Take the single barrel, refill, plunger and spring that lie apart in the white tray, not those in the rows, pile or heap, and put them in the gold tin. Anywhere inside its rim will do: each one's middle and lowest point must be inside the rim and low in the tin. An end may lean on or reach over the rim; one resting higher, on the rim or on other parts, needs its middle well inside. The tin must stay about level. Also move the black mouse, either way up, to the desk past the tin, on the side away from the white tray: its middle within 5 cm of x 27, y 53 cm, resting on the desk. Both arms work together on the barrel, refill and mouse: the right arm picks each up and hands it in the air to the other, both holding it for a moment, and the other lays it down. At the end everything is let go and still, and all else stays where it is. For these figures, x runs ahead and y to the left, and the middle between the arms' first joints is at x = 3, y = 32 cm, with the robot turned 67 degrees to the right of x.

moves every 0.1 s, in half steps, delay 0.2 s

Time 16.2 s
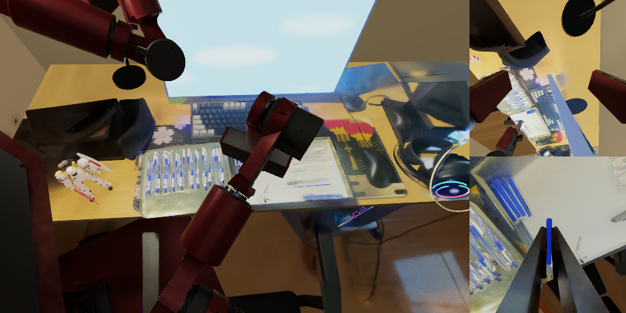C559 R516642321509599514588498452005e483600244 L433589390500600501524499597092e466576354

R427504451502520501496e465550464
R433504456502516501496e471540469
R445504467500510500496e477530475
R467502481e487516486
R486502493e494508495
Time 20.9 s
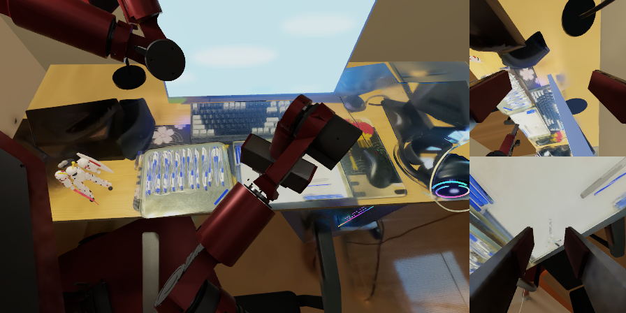C559 R529640313502600504586500449036e487593248 L433589390500600501524499597092e466576354

hold
hold
hold
R501504498500502500495
R499510497500502500495
R499514497500500500493
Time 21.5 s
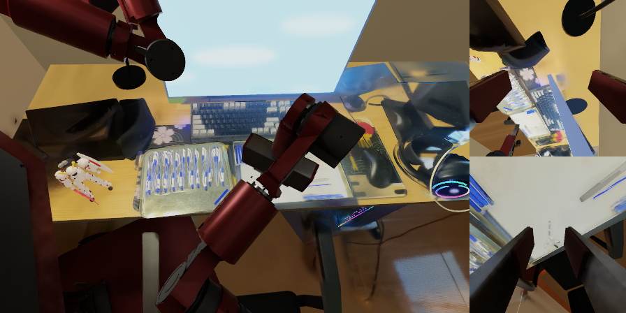C559 R529641314502600504586500449034e488593248 L433589390500600501524499597092e466576354

R499516497500500500493
R499514497500500500493
R499514497500500500493
R501514498500500500493
R500514500500500500495
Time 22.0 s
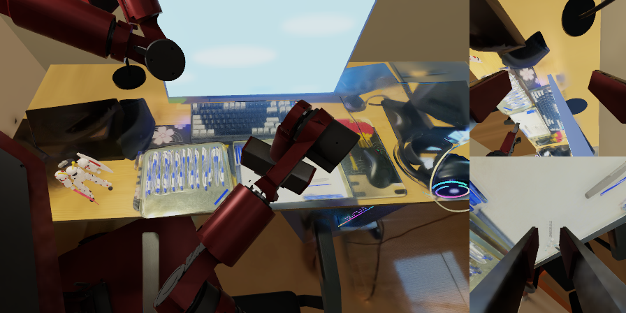C559 R529644313502600504586500449022e487594247 L433589390500600501524499597092e466576354

R498516499
R499522497
R501520498
R500516500
R500514500
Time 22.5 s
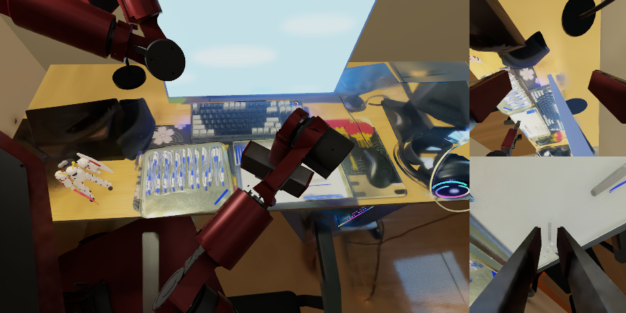C559 R529648313502600504586500448018e486596247 L433589390500600501524499597092e466576354

R500512500
R500512500
R498512499
R498508499
hold
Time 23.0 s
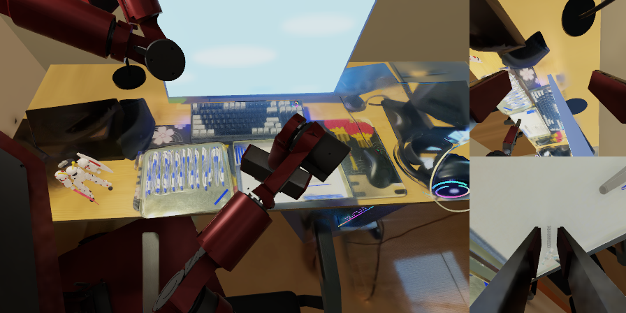C559 R529651313503600504586500449018e486597246 L433589390500600501524499597092e466576354

R500502500499502502495
R500502500499502502495
R500502500500500500495
R498502499500500500494
R498498499500500500495
R498502499500500500495
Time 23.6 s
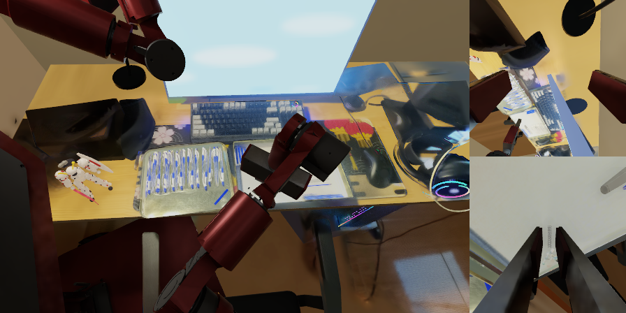C559 R529651313502600504586500448012e487596246 L433589390500600501524499597092e466576354

R500502500500500500495
R500502500500500500495
R500500500500500500495
hold
hold
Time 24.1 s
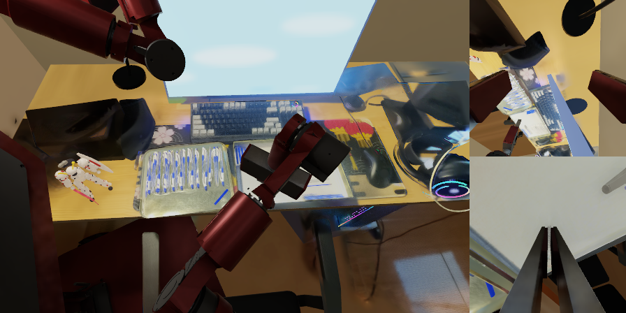C559 R529651313502600504586500448003e486596246 L433589390500600501524499597092e466576354

hold
R501500498500500500507
hold
R498492499
R500482500
R500478500
R500474500e494486511
R499476502e493486510
R498476504
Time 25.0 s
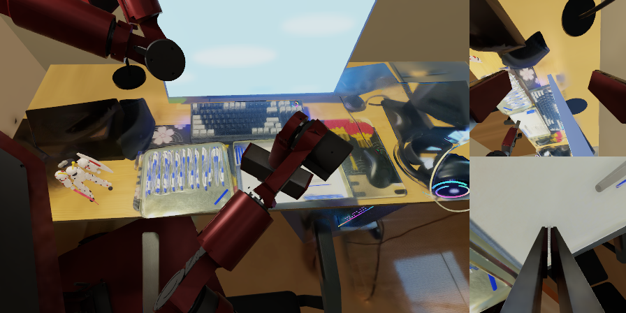C559 R529648312502600503586500448003e486596247 L433589390500600501524499597092e466576354

R499476502
R500476500
R500476500
R502476501
R500486500
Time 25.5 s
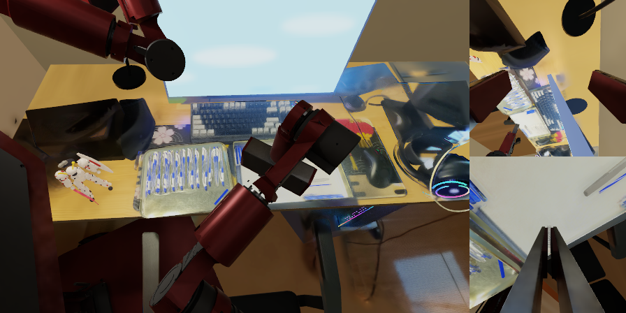C559 R529642312502600503586500448003e486593248 L433589390500600501524499597092e466576354

R500496500
hold
hold
R491500500500502500500e498504499
R471502496500506500500e488518494
R441506492500512500500e473536486
